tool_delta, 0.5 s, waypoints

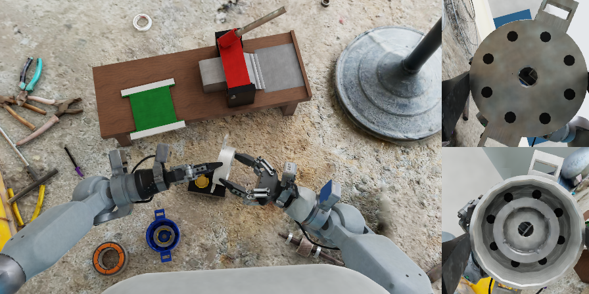R 12 928 241, -89 -21 40, 25 51 82, 86. L 3 927 246, 97 -13 22, -8 -97 -25, 86. Camera 1197, 0 96 29, 100 0 0

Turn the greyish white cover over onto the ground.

R499500501500500500460 L499500498501500500515
